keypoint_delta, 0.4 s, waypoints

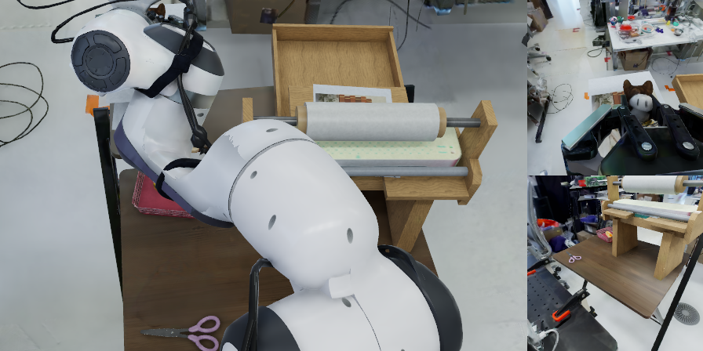R -151 693 741, 0 58 82, 100 1 0, 34. Camera 1093, 5 84 54, 100 -6 0

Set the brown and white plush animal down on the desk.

R512485344536502498468501498
